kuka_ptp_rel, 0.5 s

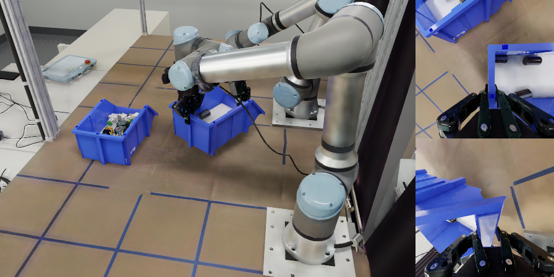R joints 63 -106 141 -89 -59 -14, 254 -198 115, -22 69 -69, -46 -70 -54, 42. L joints -113 -96 -105 -70 90 11, 421 52 195, 0 0 -100, -56 -83 0, 17. Camera 177 1078 901, 14 -79 -60, -98 -17 0

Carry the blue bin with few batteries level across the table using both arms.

R: PTP_REL {A1 4.72, A2 1.08, A3 -0.07, A4 -3.52, A5 2.64, A6 4.64}
R: GRIP(2.1)
L: PTP_REL {A1 2.77, A2 1.29, A3 -1.34, A4 0.07, A5 0.00, A6 2.80}
L: GRIP(0.0)
